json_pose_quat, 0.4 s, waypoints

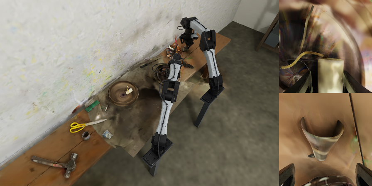R 436 -528 67, 3 -6 -100, -95 31 -5, 75. L 302 -190 28, 20 -27 -94, -81 -59 0, 39. Camera -227 701 1182, 42 -42 -80, -71 -70 0
{"right": {"position": [0.436, -0.528, 0.067], "rotation": [0.004, 0.585, -0.810, 0.034], "gripper": 0.075}, "left": {"position": [0.302, -0.190, 0.028], "rotation": [0.076, 0.879, -0.445, 0.154], "gripper": 0.039}}

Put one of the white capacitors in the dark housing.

{"right": {"position": [0.435, -0.527, 0.067], "rotation": [0.004, 0.586, -0.810, 0.031]}, "left": {"position": [0.303, -0.190, 0.032], "rotation": [0.079, 0.877, -0.446, 0.160]}}
